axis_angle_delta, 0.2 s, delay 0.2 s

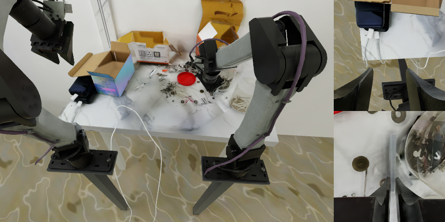R 355 -213 20, 53 -13 -84, 43 -81 40, 7. L 230 311 238, 45 -5 -89, -8 -100 1, 46. Camera -217 -28 571, 62 2 -78, 5 -100 2

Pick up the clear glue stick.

right position: -1.8 0.6 -0.7; rotation: 0.21 0.91 0.35 3.6; gripper: 0.0
left position: 0.0 0.0 0.0; rotation: -0.75 0.32 -0.57 0.1
